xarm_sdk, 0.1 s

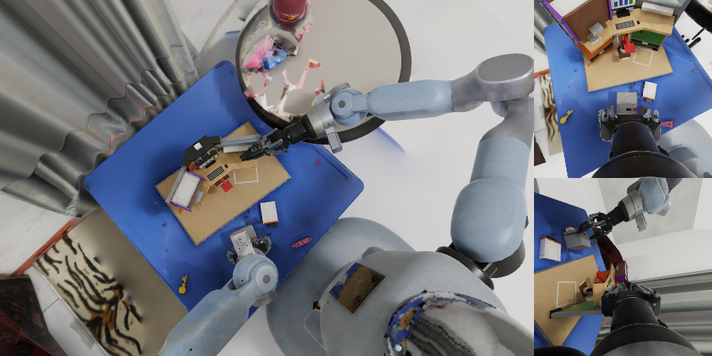R 458 -71 232, 38 91 -15, 22 7 97, 19. L 306 85 78, 24 -12 -96, -42 -91 1, 78. Camera 267 52 1304, 10 -11 -99, -73 -69 0
right.set_servo_cartesian([457.6, -70.9, 232.3, 98.7, -10.0, 155.6])
right.set_gripper_position(155)
left.set_servo_cartesian([306.2, 85.3, 77.9, 179.7, -15.4, -24.4])
left.set_gripper_position(638)

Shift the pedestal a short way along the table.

right.set_servo_cartesian([457.6, -70.8, 232.5, 98.7, -10.0, 155.6])
right.set_gripper_position(165)
left.set_servo_cartesian([307.7, 84.8, 63.9, 179.6, -15.1, -24.1])
left.set_gripper_position(644)
